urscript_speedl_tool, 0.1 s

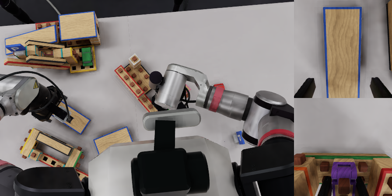R 69 1177 183, 0 100 0, -76 0 -65, 31. L -321 1179 150, 22 97 -13, -54 1 -84, 83. Camera 1224, 0 99 15, 100 0 0

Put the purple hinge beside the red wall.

speedl(in_tool([0.000, 0.000, 0.009, 0.00, 0.00, 0.00]), a=5) # right
rq_move(255) # right
speedl(in_tool([0.000, 0.000, 0.000, 0.00, 0.00, 0.00]), a=5) # left
rq_move(14) # left
